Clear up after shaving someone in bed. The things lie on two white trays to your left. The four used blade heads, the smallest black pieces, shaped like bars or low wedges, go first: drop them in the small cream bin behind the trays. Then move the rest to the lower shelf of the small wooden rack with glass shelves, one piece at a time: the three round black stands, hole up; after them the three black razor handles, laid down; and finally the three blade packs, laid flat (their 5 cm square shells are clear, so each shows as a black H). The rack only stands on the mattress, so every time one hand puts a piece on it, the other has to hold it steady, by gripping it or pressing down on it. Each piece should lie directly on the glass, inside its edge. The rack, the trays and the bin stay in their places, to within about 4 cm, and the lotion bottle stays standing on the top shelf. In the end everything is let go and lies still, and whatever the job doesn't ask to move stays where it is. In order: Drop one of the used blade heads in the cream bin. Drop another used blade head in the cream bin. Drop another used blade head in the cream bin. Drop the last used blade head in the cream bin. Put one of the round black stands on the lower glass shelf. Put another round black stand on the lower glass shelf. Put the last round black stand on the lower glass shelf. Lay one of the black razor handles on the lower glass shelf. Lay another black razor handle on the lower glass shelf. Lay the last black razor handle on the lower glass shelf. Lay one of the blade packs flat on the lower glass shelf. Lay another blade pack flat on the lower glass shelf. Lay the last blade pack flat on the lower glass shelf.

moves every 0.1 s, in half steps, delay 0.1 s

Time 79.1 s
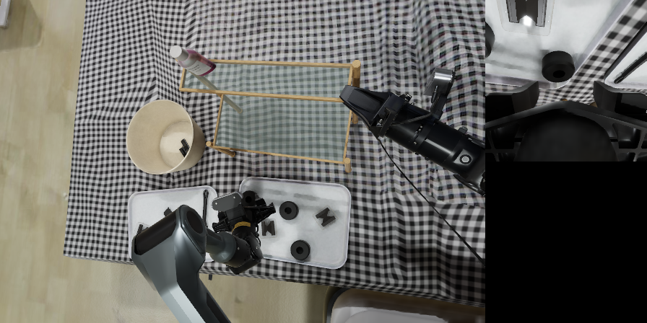C571 R496644297419501558499400500009 L429723252474582551405488470075

L496536531509504507500
L489524524509500505500
L487514522509500505500
L487502522509500505464
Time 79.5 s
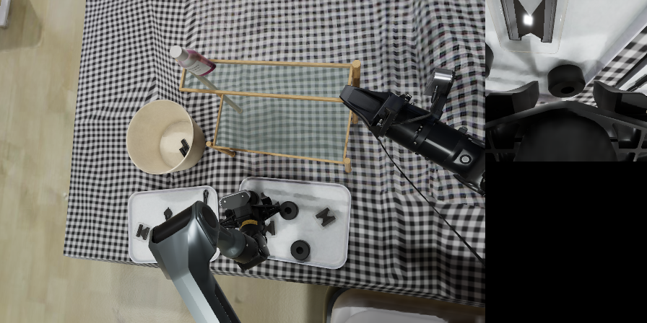C571 R496644297419501558499400500009 L431731253474581552405488472075

L487494522509498505464
L488476520506498503479
L488458520506500503487
L497430521506498501487
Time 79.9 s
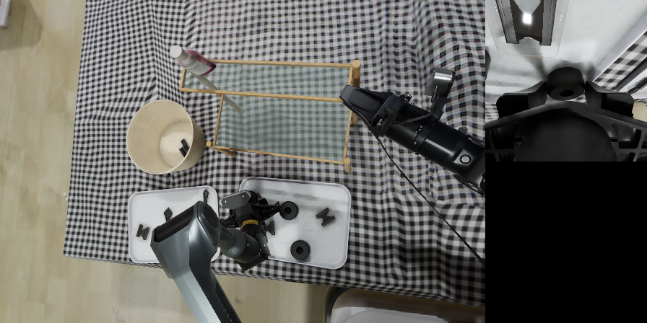C571 R496644297419501558499400500009 L430730253474581553405487472052

L503410522506498499487
L514394534507498495490
L520384546509498493490
L532362560511498489490
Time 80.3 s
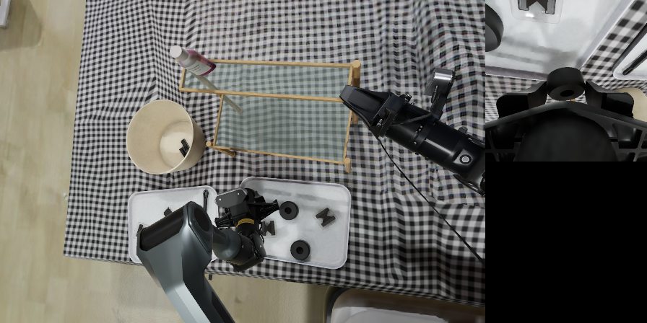C571 R496644297419501558499400500009 L432716256476581553404490472052

L541344569510500487490
L543346569510500487490
L542358563508500487490
L533392550509498491490
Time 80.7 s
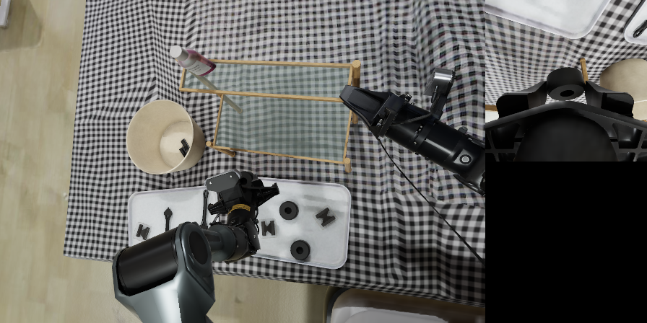C571 R496644297419501558499400500009 L438695265481581556404496472052

L521420542507498493490
L512452529506498497490
L503470522506498497490
L500484514506498499490
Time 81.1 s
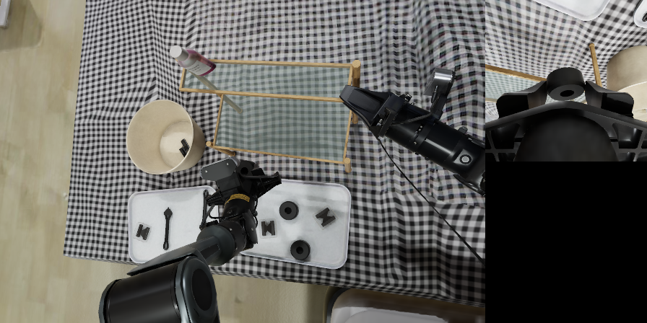C571 R496644297419501558499400500009 L442685268484581556404500472052

L499490510504500501490
L497490510
L498488512
L498488512
